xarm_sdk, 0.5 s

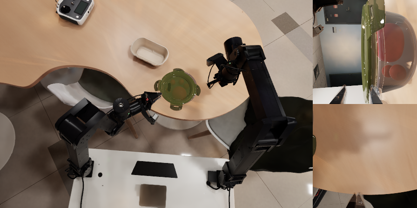R 386 -253 134, 2 1 -100, 49 -87 0, 0. L 326 8 93, 56 -82 -12, -5 11 -99, 24. Camera 23 9 915, 30 1 -95, 7 -100 2
right.set_servo_cartesian([386.1, -252.6, 134.0, 179.9, -1.2, 29.6])
right.set_gripper_position(0)
left.set_servo_cartesian([325.6, 8.0, 93.1, -96.9, 1.3, -145.9])
left.set_gripper_position(234)

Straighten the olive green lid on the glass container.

right.set_servo_cartesian([386.2, -252.5, 134.0, 179.9, -1.1, 29.5])
left.set_servo_cartesian([335.7, -5.9, 89.7, -97.5, 1.1, -145.7])
left.set_gripper_position(243)
